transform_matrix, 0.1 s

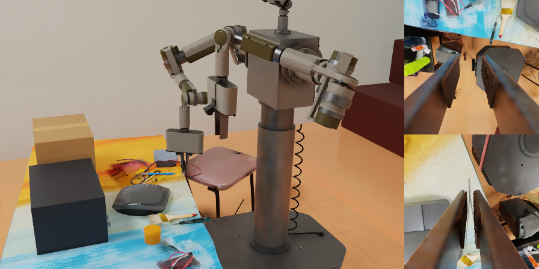R 402 -21 92, 1 0 -100, -85 53 0, 6. L 409 378 388, -1 -2 -100, 2 -100 2, 26. Camera 946 1677 894, -32 -88 -34, -94 34 0
right matrix: -0.531 -0.848 0.006 0.402 -0.848 0.531 0.002 -0.021 -0.005 -0.004 -1.000 0.092; gripper: 0.006
left matrix: 1.000 0.020 -0.010 0.409 0.020 -1.000 -0.019 0.378 -0.010 0.019 -1.000 0.388; gripper: 0.026

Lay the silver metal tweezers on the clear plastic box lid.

right matrix: -0.532 -0.847 0.008 0.405 -0.847 0.532 -0.002 -0.021 -0.003 -0.007 -1.000 0.110; gripper: 0.000
left matrix: 1.000 0.021 -0.010 0.410 0.021 -1.000 -0.019 0.378 -0.011 0.019 -1.000 0.388
